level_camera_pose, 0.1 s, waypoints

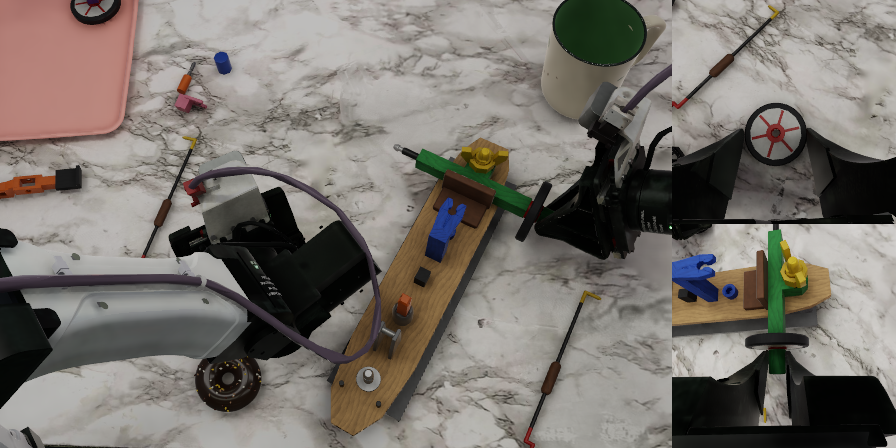R 191 631 290, -78 49 37, 50 15 85, 18. L -141 674 282, -38 50 78, 90 1 44, 67. Camera 697, -5 91 41, 100 5 0
R548658323422549537550515585018 L465668320462550578590501544067

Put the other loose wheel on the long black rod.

R548658323422550537550515585005 L465667321462550578590501544055
